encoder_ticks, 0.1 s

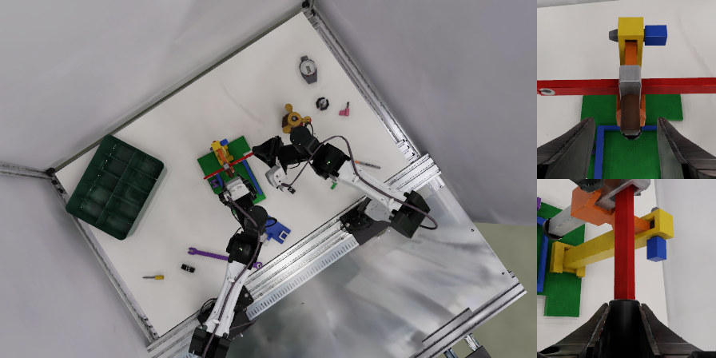R joints 20 81 62 -10 -40 -66, 365 -83 253, 42 83 -36, 73 -7 69, 20. L joints -54 86 67 -4 -45 -17, 340 25 266, 96 -13 -27, -13 -99 3, 42. Camera 205 -15 1425, 6 -4 -100, -56 -83 0
2275,2966,2758,1932,1594,1297,20,1432,3028,2810,2006,1541,1851,42

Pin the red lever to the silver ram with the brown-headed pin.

2275,2966,2758,1932,1594,1297,0,1402,2999,2832,1944,1514,1827,43
